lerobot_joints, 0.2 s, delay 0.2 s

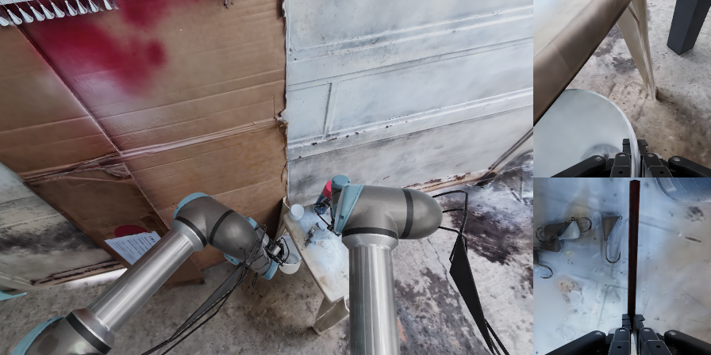R joints 88 -6 67 -134 -96 133, 634 -217 476, -29 -11 -95, 71 -69 -14, 7. L joints 64 11 71 -173 -125 -83, 502 38 365, -25 -51 -83, -85 53 -7, 10. Camera 121 -12 1663, 56 11 -82, 11 -99 -6
{"right_j1.pos": 88.4, "right_j2.pos": -5.8, "right_j3.pos": 66.6, "right_j4.pos": -133.7, "right_j5.pos": -96.4, "right_j6.pos": 132.9, "right_grip.pos": 8, "left_j1.pos": 63.9, "left_j2.pos": 11.4, "left_j3.pos": 71.1, "left_j4.pos": -173.0, "left_j5.pos": -124.5, "left_j6.pos": -83.2, "left_grip.pos": 11}

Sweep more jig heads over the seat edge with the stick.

{"right_j1.pos": 87.5, "right_j2.pos": -3.8, "right_j3.pos": 66.9, "right_j4.pos": -137.9, "right_j5.pos": -94.4, "right_j6.pos": 131.6, "right_grip.pos": 0, "left_j1.pos": 62.1, "left_j2.pos": 11.2, "left_j3.pos": 72.9, "left_j4.pos": -174.1, "left_j5.pos": -124.9, "left_j6.pos": -81.9, "left_grip.pos": 0}
